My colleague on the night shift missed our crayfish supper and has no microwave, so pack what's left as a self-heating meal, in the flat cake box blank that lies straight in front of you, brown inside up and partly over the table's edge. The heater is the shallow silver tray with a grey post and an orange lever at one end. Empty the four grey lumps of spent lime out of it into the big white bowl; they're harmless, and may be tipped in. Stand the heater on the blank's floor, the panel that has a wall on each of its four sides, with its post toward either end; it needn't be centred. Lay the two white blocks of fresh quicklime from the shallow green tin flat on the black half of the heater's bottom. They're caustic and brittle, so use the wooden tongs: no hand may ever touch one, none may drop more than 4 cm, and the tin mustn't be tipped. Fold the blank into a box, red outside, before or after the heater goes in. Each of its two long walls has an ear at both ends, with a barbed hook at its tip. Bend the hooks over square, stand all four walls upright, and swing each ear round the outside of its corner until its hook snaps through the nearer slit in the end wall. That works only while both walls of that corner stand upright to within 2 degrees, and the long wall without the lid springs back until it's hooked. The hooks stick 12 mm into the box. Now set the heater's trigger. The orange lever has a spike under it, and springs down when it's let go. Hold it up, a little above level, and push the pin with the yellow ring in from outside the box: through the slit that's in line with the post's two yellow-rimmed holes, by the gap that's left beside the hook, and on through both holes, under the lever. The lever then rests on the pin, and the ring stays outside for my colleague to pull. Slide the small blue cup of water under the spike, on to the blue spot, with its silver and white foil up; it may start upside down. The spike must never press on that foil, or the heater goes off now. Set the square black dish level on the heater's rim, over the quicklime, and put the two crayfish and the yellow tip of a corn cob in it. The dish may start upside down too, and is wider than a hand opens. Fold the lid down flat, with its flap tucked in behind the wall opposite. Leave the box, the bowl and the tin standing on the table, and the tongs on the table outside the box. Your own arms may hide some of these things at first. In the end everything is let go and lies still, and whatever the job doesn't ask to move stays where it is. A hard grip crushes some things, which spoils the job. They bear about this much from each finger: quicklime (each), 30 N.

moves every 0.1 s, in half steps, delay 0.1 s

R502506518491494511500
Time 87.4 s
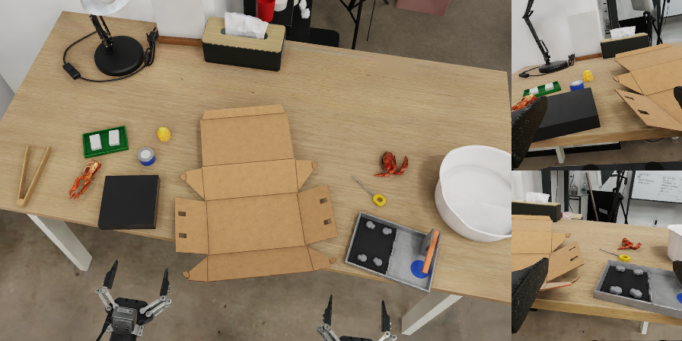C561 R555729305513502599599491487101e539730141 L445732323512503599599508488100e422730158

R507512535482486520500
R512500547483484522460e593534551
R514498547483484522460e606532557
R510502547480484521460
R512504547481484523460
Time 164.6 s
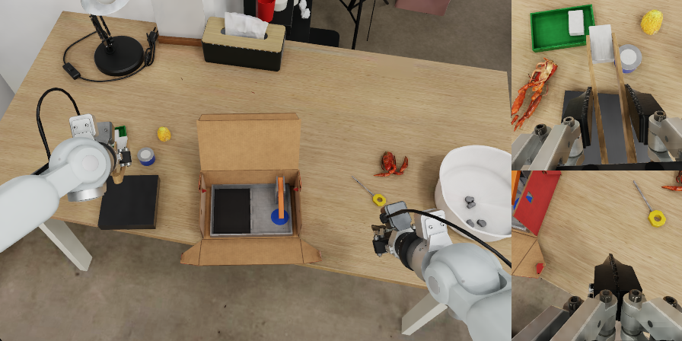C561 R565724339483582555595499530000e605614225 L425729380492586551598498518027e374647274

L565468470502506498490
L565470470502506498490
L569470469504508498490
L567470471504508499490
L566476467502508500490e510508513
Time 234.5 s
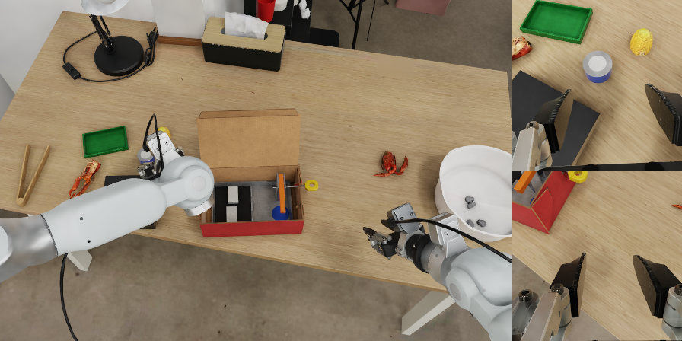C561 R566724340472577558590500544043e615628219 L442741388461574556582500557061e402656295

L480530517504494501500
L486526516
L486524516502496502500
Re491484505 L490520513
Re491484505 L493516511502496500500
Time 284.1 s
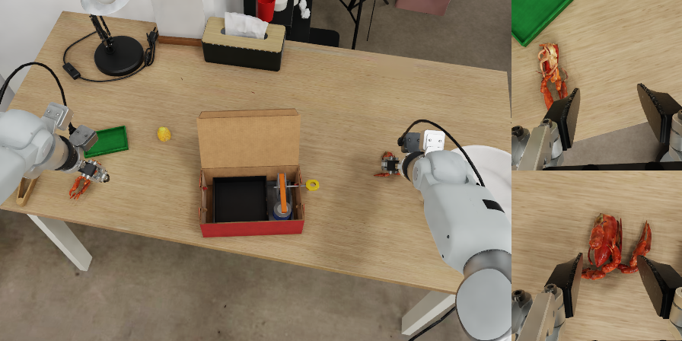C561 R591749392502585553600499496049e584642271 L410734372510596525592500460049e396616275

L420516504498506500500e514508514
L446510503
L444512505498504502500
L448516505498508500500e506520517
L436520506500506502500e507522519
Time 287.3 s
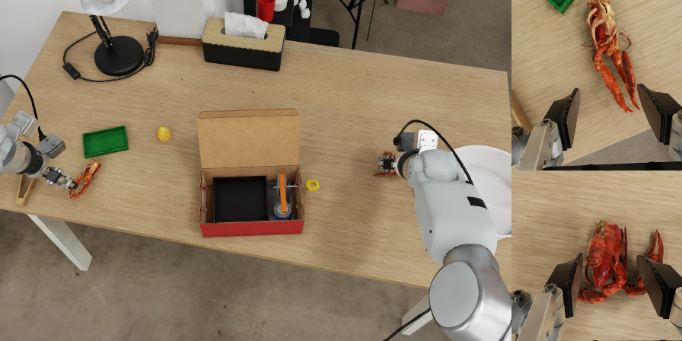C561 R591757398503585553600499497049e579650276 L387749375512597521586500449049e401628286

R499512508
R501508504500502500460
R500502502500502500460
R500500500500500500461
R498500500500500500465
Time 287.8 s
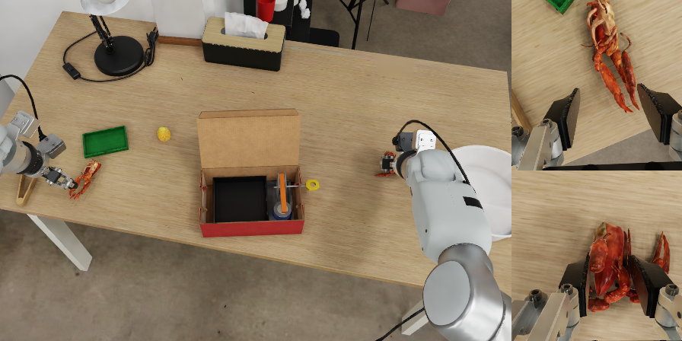C561 R592758399503585553600499496035e578653277 L387749375512597521586500449049e401627286

R498500500500500500466
R498500500500500500466
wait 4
L508500487500488500500
L515498476500476500500
L522504471498472498500
L521512477498474498500
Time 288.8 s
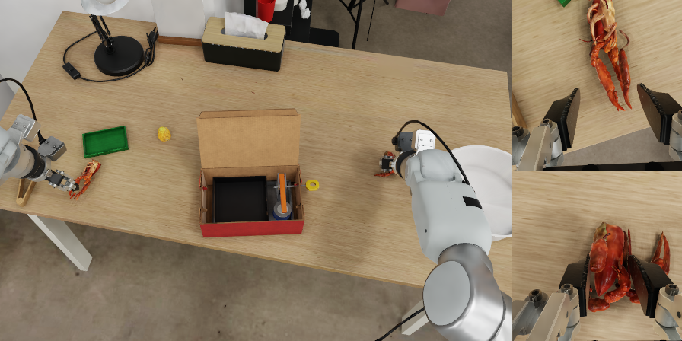C561 R591758399503585553600499496035e578653277 L389749373510597522592500460049e401625284

L513526488498486500500e519498508
L508530497e522510517
L498526500
L494522501
L497518504
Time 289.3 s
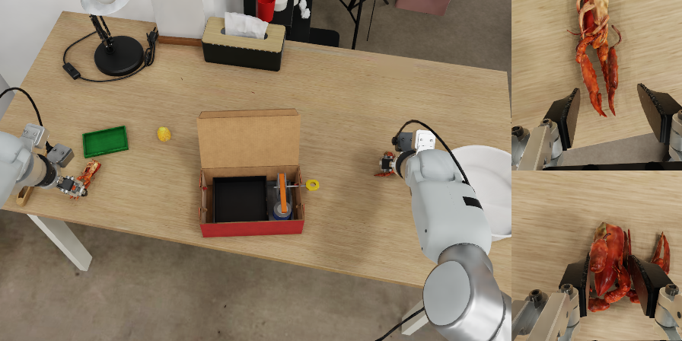C561 R591758399503585553600499496035e578653277 L392754372508597522595499468049e404625286

L501518504
L501516504e518510512
L499514504e520508514
L494516501
L494516501
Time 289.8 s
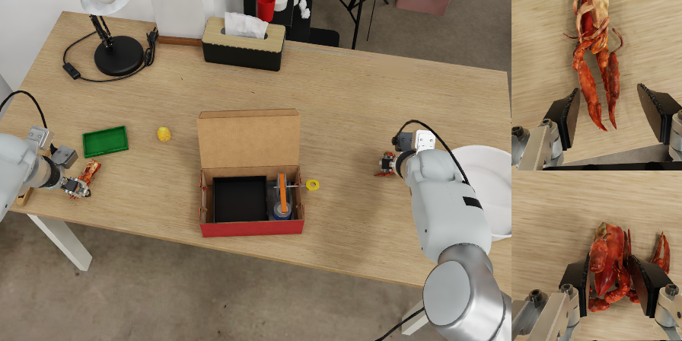C561 R591758399503585553600499496035e578653277 L392758373508597522595499468049e406627288

L498510498500500500460
L498502500500500500460
L498500500500500500461
L498500498500500500469
L500500498500500500469
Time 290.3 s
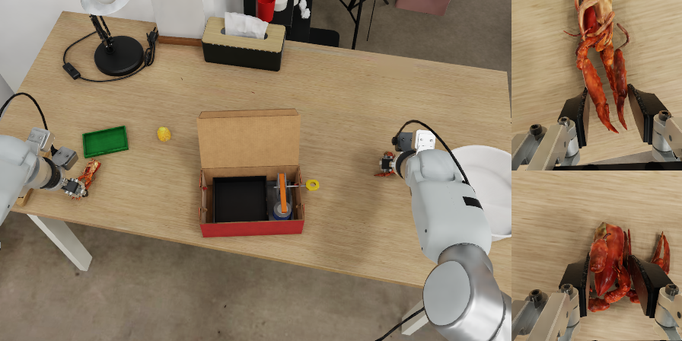C561 R591758399503585553600499496035e578653277 L392759373508597522595500468032e406628288

L498500498500500500469
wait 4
L512464496500510500490
L524428495500520500490
L544424500502524500490
L558446499502524500490
L565464488500524500490
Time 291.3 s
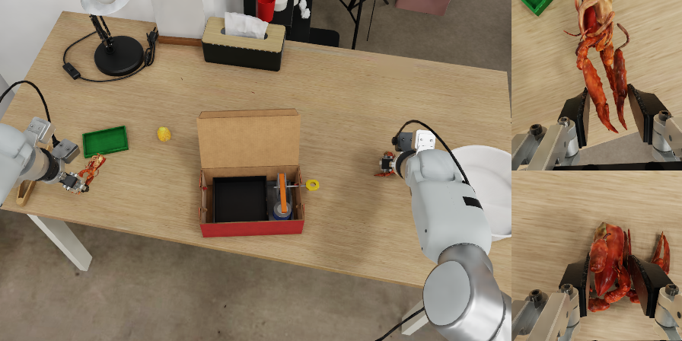C561 R591758399503585553600499496035e578653277 L397749372511597521589500455032e408621285

L567466487500526500490
L569466489500526500490
L569466491502526500490
L571468489502526498490
L571470487500524498490
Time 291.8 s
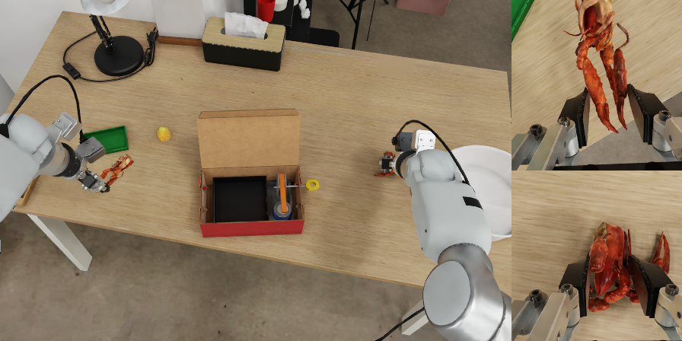C561 R591758399503585553600499496035e578653277 L413741369515597518577500436032e415614283

L571472489500524500490e504482487
L573474491500526500490e500486488
L577476490500526498490
L575480488500526498490
L577482488502526500490
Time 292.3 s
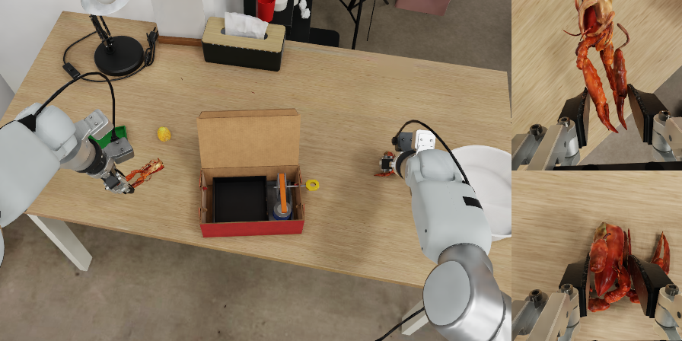C561 R591758399503585553600499496035e578653277 L431735366519597514560499420032e418610281

L575486488502526500490e501494496
L575488486500526500490e494500499
L579490486499524496490
L579494486500524498490
L577500486500526500490
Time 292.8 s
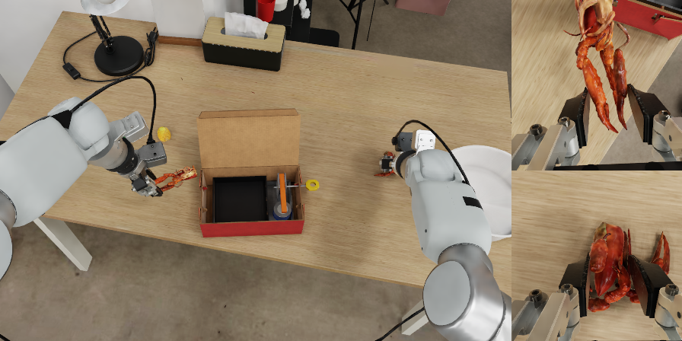C561 R591758399503585553600499496035e578653277 L448731363522597510541500409032e420609280

L577506486498526500490e504516514
L575508486500526500490e494520517
L581506488499524496490
L579508488500526498490
L577512488500526500490
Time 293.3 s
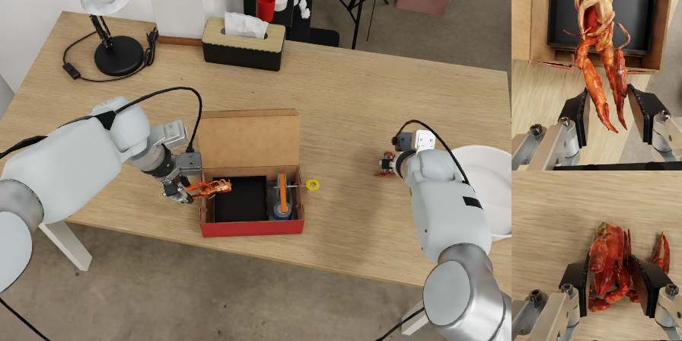C561 R591758399503585553600499496035e578653277 L467733359524597504519500402032e424612283

L575514488500526500490e507530521
L565532490500528500490e498544531
L559544490499526496490
L545546490498524498490
L524544495498516500490
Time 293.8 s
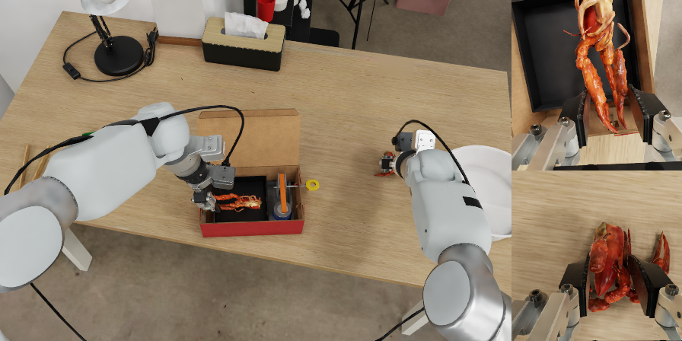C561 R591758399503585553600499496035e578653277 L482739357524597499495500400032e427619289

L508540501500510500490e485542522
L500538502500508500490e472542520
L508530501499504496490
L506522501500504498490
L502518502
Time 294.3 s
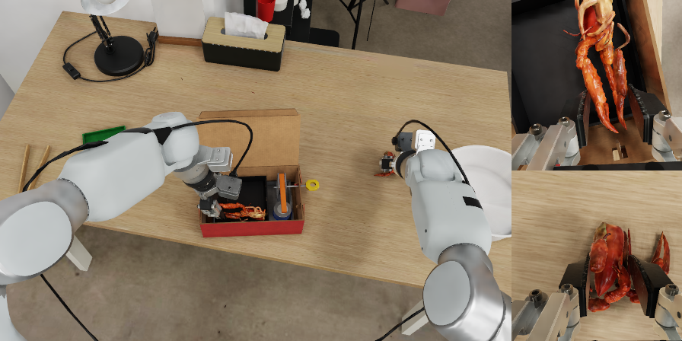C561 R591758399503585553600499496035e578653277 L484748356523597496486500401032e426627293

L500516502500504500490e487522510
L502514500e483522508
L504512499
L504514499
L500514500
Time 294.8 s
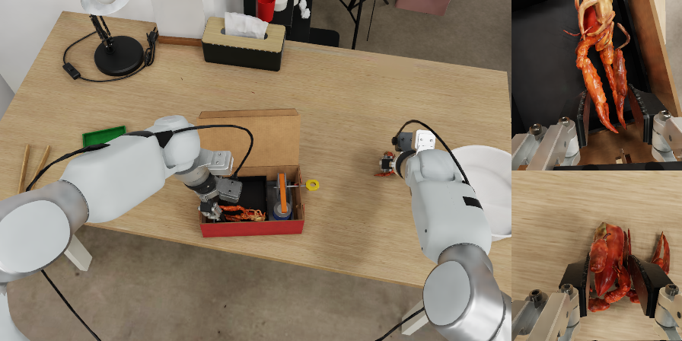C561 R591758399503585553600499496035e578653277 L484751357523597496484500401032e425631295

L500510502
L502504502e490510503
Le490510503
hold
hold
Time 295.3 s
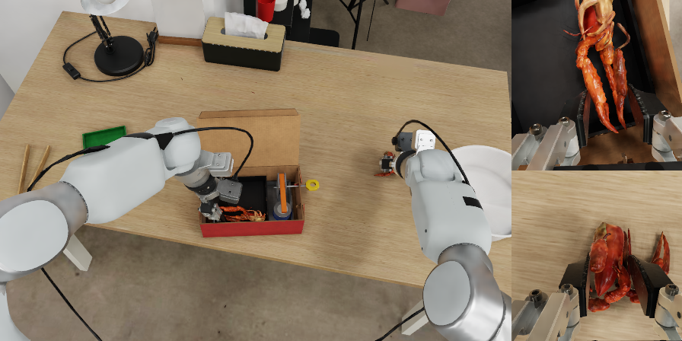C561 R591758399503585553600499496035e578653277 L484753357524597496484500401032e424633295

hold
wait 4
R492472497 L500500500500500500514
R481444494 L500500500500500500509
R479434495 L500500500500500500507
R464450486
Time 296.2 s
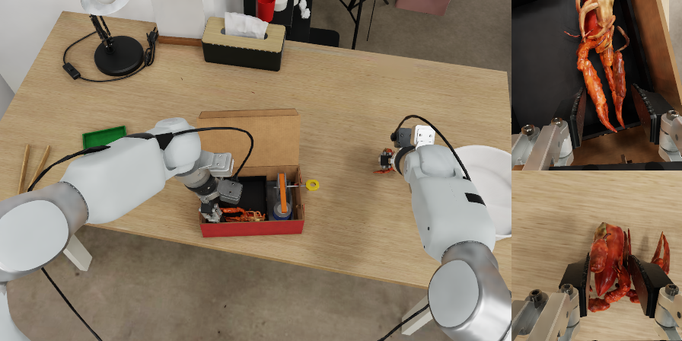C561 R589752398503584553600499496035e578647276 L484753357524597496484500401039e423633295

R447464479498498502490 Le486510502
R432466476e513458478 Le484512502
R454474486e514476484
R450476484 L500478500
R447474479500498500490 L498456500
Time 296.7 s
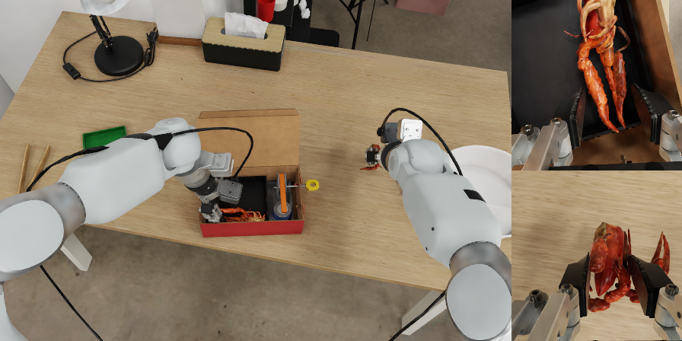C561 R578743394503585553600499497035e580637272 L484753356524597496484499401040e422634295

R432466476 L501442504
R452478484 L501458504
R450480484e511488489 L494460503502492498500e466492488
R445476479e512488486 L486456502501484496500e449486482
R426470475500496502490 L486444504503482494500
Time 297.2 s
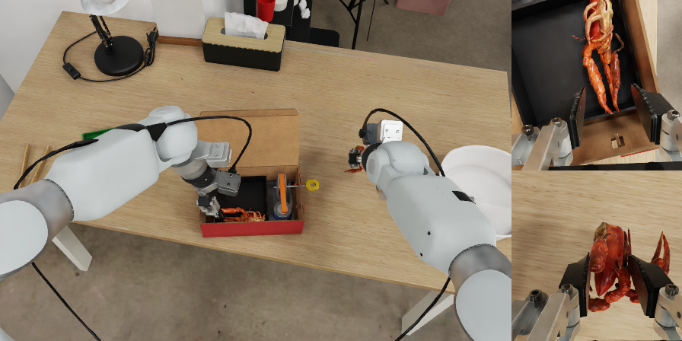C561 R566737389503585553600498497035e580631269 L483742357524597497488500401040e419629293

R448480485 L494460501503488496500
R452484484 L479474507503486496500
R445482479e509496493 L461482511503480494500
R426476477e511498493 L448480519505476493500
R447484483 L465486511504486498500
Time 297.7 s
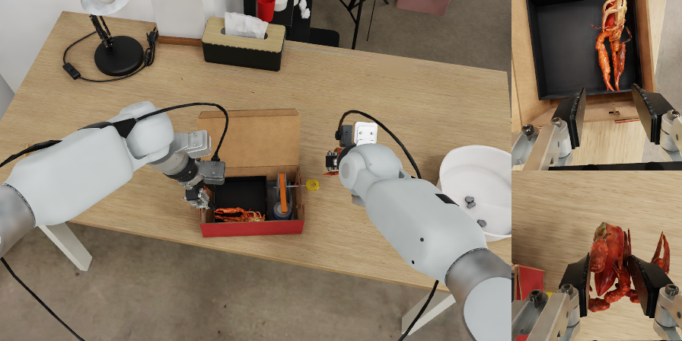C561 R552731385503584553600498498035e580627267 L477735359529596504505502400040e408626288

R449490480500496502490 L470494518504486498518
R441486479 L468500530503480496518
R424484475e502506502 L455500540503476494513
R447490483e512518502 L469502528501484496500e489500495
R449496482 L470504530503484496500e494500497
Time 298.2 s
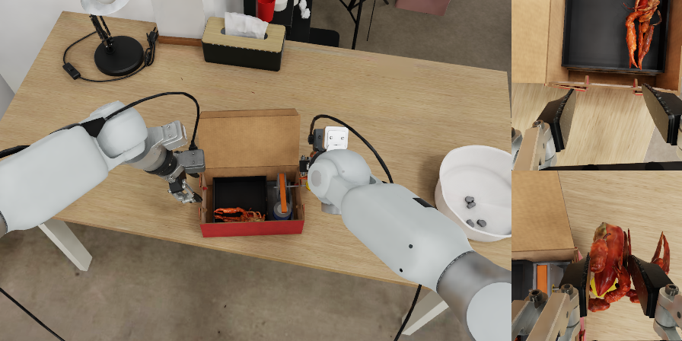C561 R537727380502584554600498500035e580627267 L469734365533594511521504402057e401627285

R443498477498498502490 L465504539506482497500
R424494473e495516511 L457504546503478496500
R449494482e507526509 L470506530501484496500
R447500483 L472508532503484496500
R441502479500498500490 L471508538503480496500e494508501
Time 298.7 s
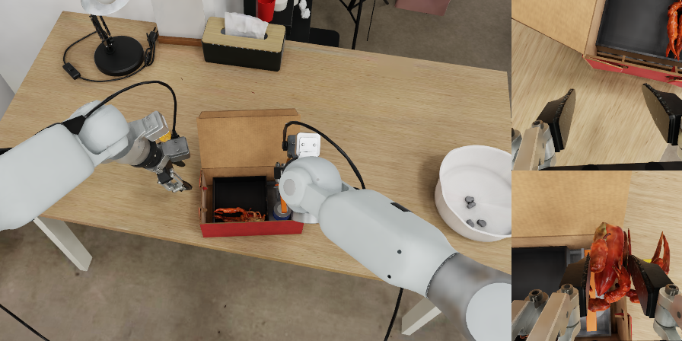C561 R524726375500584554600499501035e580630269 L462735373534592518536505407057e399628285

R424502473e490530519 L461510545503476496500e496510502
R449502480e506542515 L470508530502484498500
R447508481 L472508530501484496500
R441506477 L469510538503480496500
R424506471e483540524 L461512545503478496500e497516504
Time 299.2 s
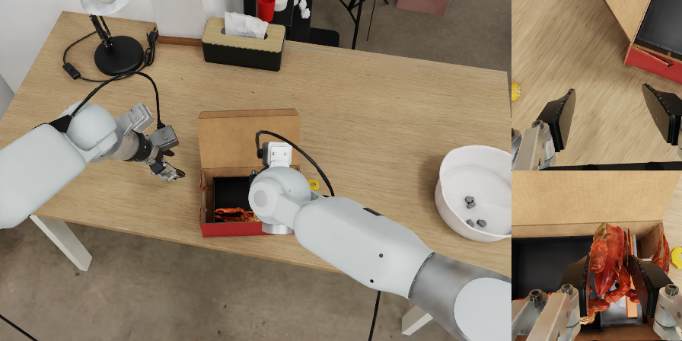C561 R510726370500584554600499502035e577636272 L455737382535590527552505415057e398630286

R449506480e500550518 L476508529501486496500e505506505
R449520480499496504490 L470508534502484498500
R443526479 L467510543503478496500
R432530474e473554528 L462514547503476496500
R453548494e481574527 L461516543503476494500
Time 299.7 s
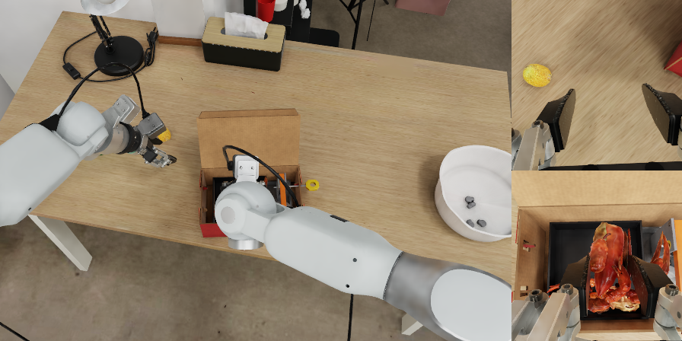C561 R496729365499584554600499503035e573643277 L448739392534587535566504425057e398634287

R474568513496498502490 L463514545503476494500
R491574525 L463514545501476494500e507520511
R499546520e491550509 L476510529501486496500e511508509
R497546523e489554509 L472514534504484499500
R489546528 L469520540501478496500
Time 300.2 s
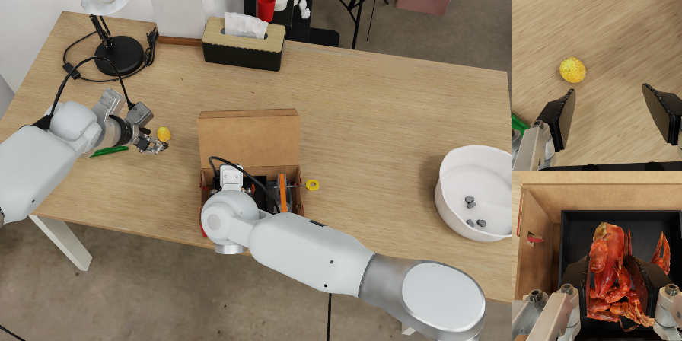C561 R490742368498584554600499505035e568657282 L441741402531584544579502439057e399639290

R491548525 L473522538501480496500
R496534519 L479514527502486498500
R503522510e496528502 L494516517500492498500
R506520501e504528499 L502520514500494498500
R505520495 L502524512500494498500
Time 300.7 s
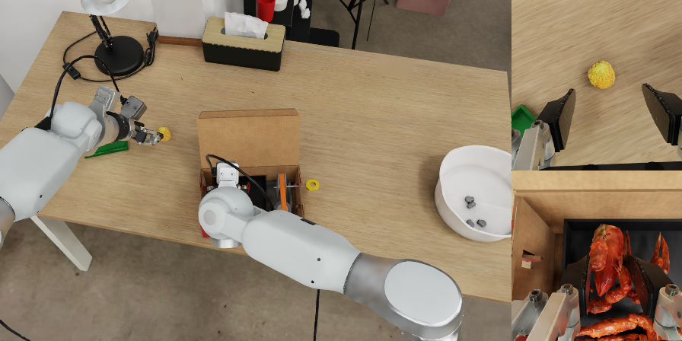C561 R488748373498584554600499505035e564664283 L437745410528583549587500451057e400644292

R505518495 L501520510e517510510
R505516495 L501516510500496500500e517506508
R505514495 L497516506
R506516497 L497516506500496500500
R504516498e504522498 L499516506
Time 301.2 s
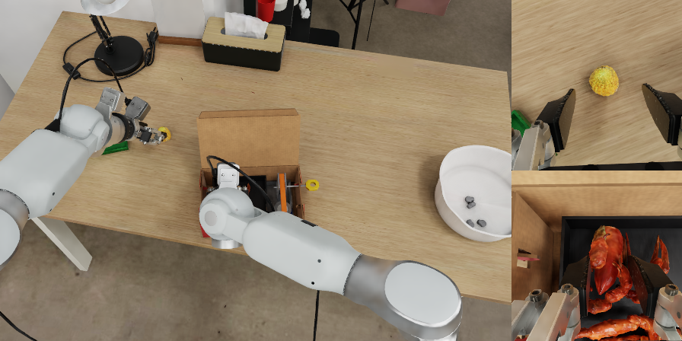C561 R488750373498584554600500505034e565666283 L437749413526582550589500454057e404646294

R504514498e506522497 L502512504500498498500
R503512496 L500508500
R504508498 L498504498
R504506498 Le504498501
R504506498 Le504498501
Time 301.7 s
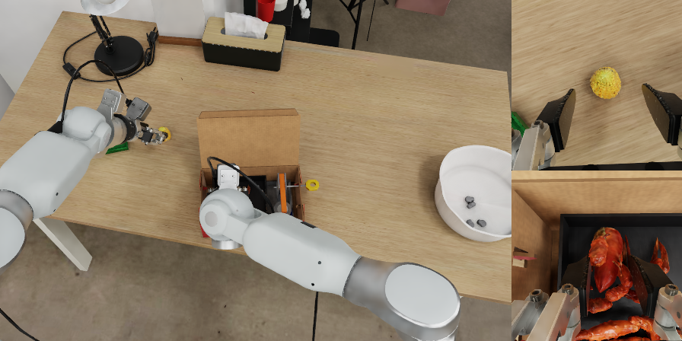C561 R488751373498584554600500505034e565669283 L438750414526582551590499456057e405648295

R504508498 L498502498
R504506498
R504506498
R504506498
R504506498
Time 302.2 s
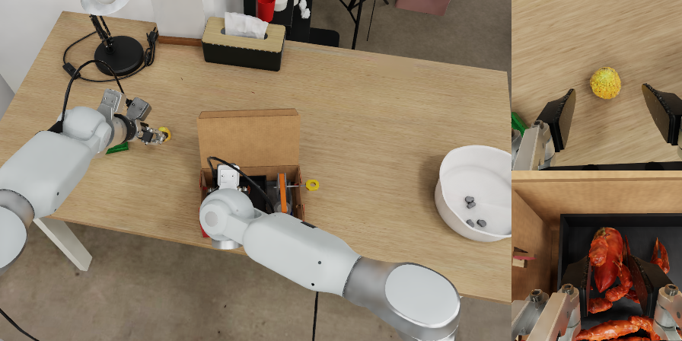C561 R488751373498584554600500505034e565669283 L438750414526582551589499455057e405648295

R504506498 L503516506
R504506498 L507528511
R504506498 L511534511
R504506498 L512524513
R504506498 L508516513
R504506498 L505514511
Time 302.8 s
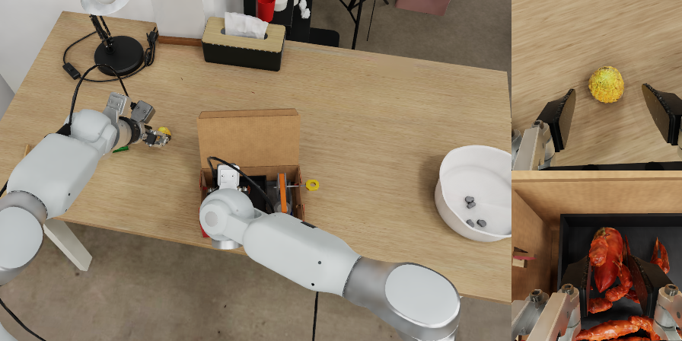C561 R488751373498584554600500505034e565669283 L439756416526582551590499455057e408653297

R504506498 L505514509
R504506498 L507512509
R504506498 L507512509
R504506498 L507512507
R504506498 L504508503500500500460
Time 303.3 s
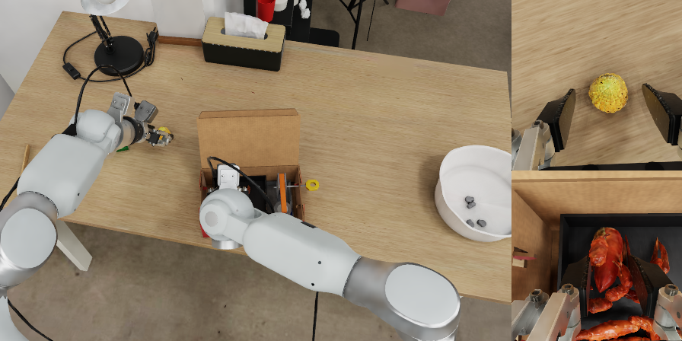C561 R488751373498584554600500505034e565669283 L440759418526582551590499455057e411657298

R504506498 L504502501500500500460
R504506498 L502500502500500500460
R504506498 L504500499500500500467
R504506498 L504500499500500500467
R504506498 L504500499500500500467
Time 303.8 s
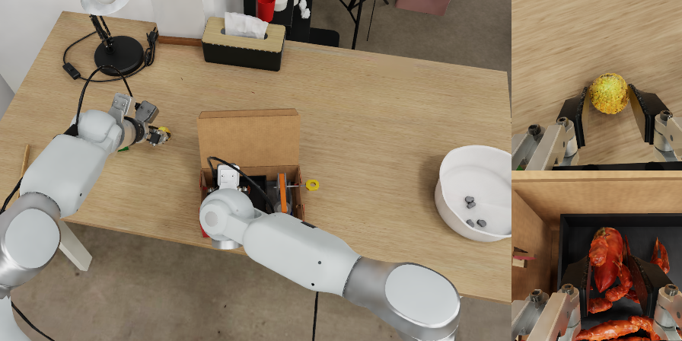C561 R488751373498584554600500505034e565669283 L440760419526582551590499456033e412658299

R504506498
R504506498
R504506498
R504506498
R504506498
R504506498
R504506498
R504506498
R504506498500498498514 L503470492500506500490
R504506498500498498510 L508442485500510500490
R504506498500500500508 L504430487502510500490
L513442472500512500490
R498496502 L520454453500516500490
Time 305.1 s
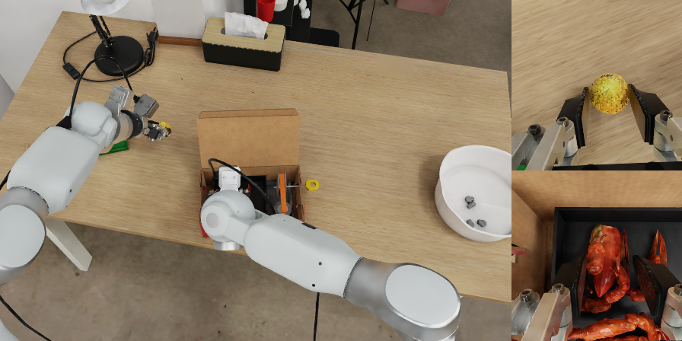C561 R489752373498585553600499505042e565669283 L442750416529582549587499450033e409650297

R498496502 L527452446500518500490
L517468463500512500490
R500464500e506498497 L526458450500516498490
R500430500e510486497 L533446425500522500490
R520414495 L544430416500526500490
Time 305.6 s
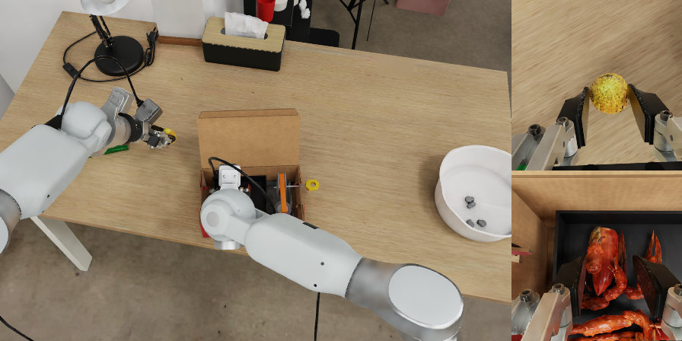C561 R489748373499585553600499505042e567668282 L448740403536582544578500438033e403637291

R543416488502502500500 L551432413500528498490
R563440486 L547448423500524498490
R560462480502502500500 L538460437500518500490
R564476478 L539468443500516500490
R540484485 L525478462500512498490
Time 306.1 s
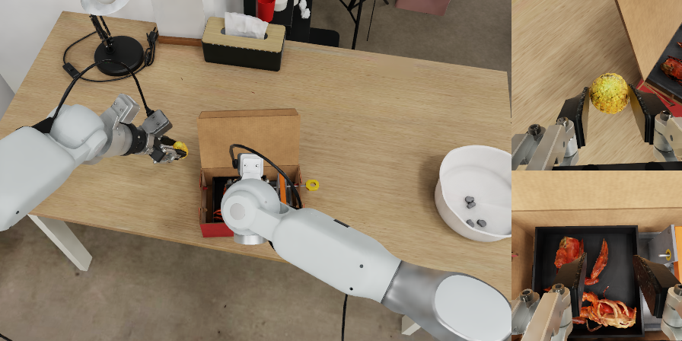C561 R502733369500584554600498503042e578662278 L459726385544582536564500423033e397624282

R541482487502502502500e539500477 L530486466500512498490
R552482481 L541492460500514500490
R570478481502502500500 L558490452500518500490
R541484487 L542492468500512500490
R539484487502500500500 L542506481500512500490
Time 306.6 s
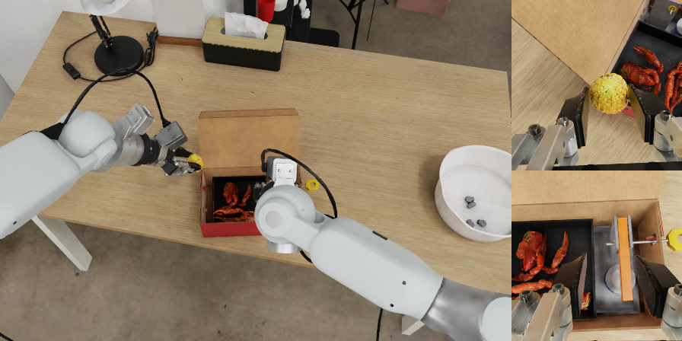C561 R516729366501583555600499501042e591661270 L469723375548582531555499416033e398620280

R552482481502502500500 L552522483500514500490
R570478481 L566532479500518500490
R541484487 L543524486500512500490
R541484487502502500500 L541524493500510500490
R552482483 L552530493500514500490
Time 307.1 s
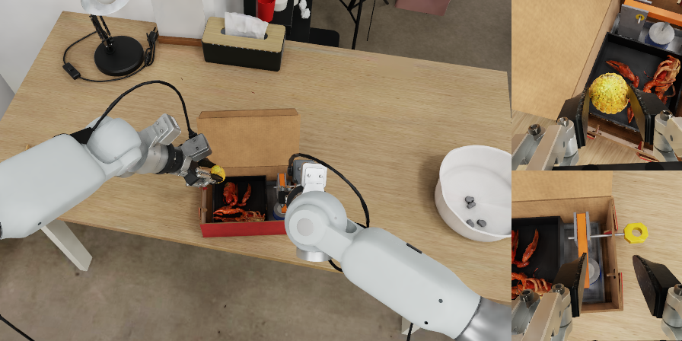C561 R528725362502583556600499499042e600659262 L481728371551582525545500411033e404622284

R568478483 L565538488500518500490
R543484488502502502500 L540526495500510498490e519526522
R543484488e526482464 L540524497500510498490e519528522
R552482481502500500500e531480456 L552528497500514500490
R574480480502504498500 L567536491500518500490
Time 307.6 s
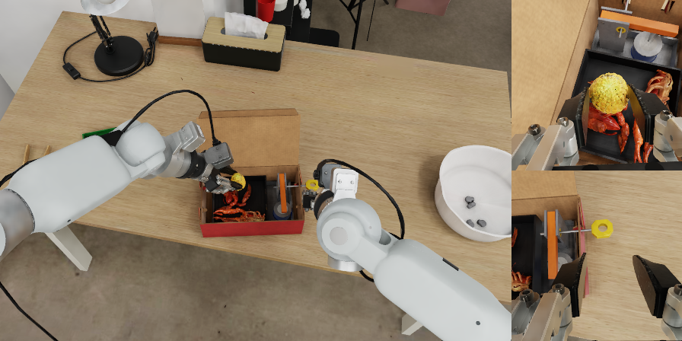C561 R541721358502582557600500498042e608657253 L494735369554582519534500406033e410627289

R543490486 L546524494500512500490
R543490486 L518534500500508500490
R554486481502500500500 L509548505500508500490
R574480480 L508564499498508500490
R543488486e517484463 L504546499e502540516
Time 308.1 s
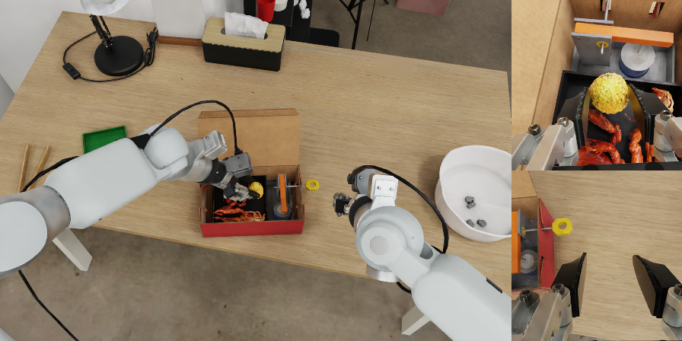C561 R556717354503581558600499496042e615656241 L503744368556582513524500403033e417633294

R543486488502504500500e514482466 L498524502e491528507
R556484483 L501510504
R572484479 L499512504
R547490488 L496510502
R545488488502502500500 L497504504
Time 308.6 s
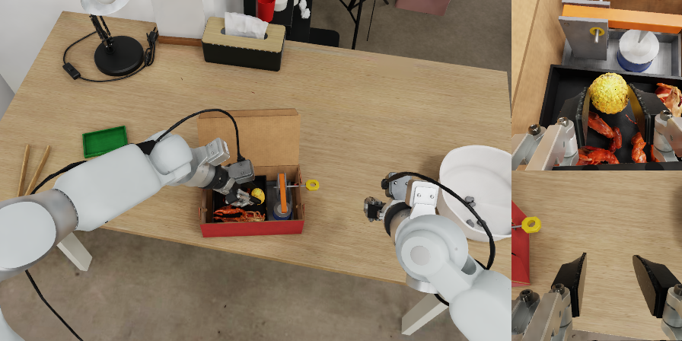C561 R569714350504580559600499494042e620655229 L504750368556582512523499403033e418639296

R557484485502502500500e514492454 L497502504
R572480481502504500500e515494446 L498502502
R547486488
R549488488500504500500
R558486484
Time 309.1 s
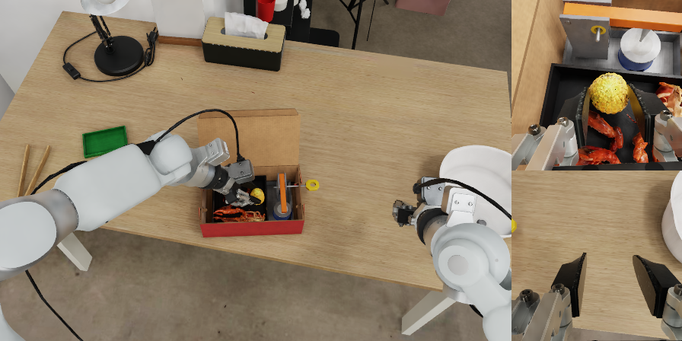C561 R582710346505580560600499493042e623654219 L503750368556582512523499403033e418639296

R574482482502506500500
R555484487 Le490510501
R543490488 Le490510501
R539490491
R543490492
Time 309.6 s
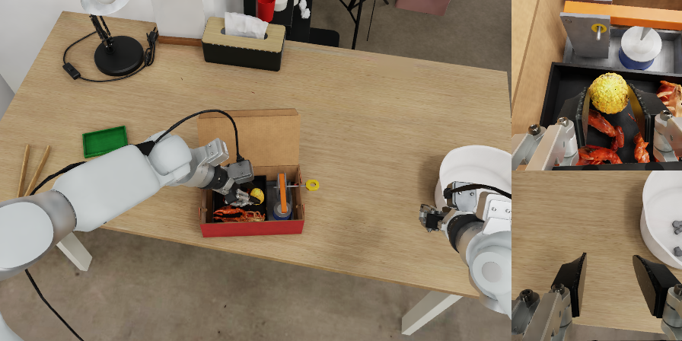C561 R593707343505579561600500491042e623646211 L503750368556582512523499403033e416640296

R533492494502502498500
R528492494
R519496493
R519496493
R520496495
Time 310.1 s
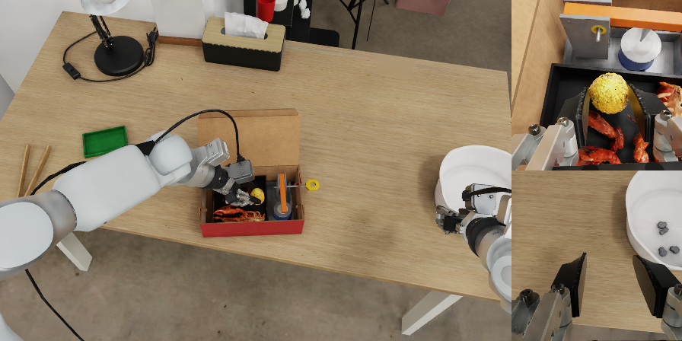C561 R600705341506579561600499490042e623642206 L503750368556582512523499403033e416640296

R520496495500502500500
R518496496
R514498498
R508500499
R504500499e494482501
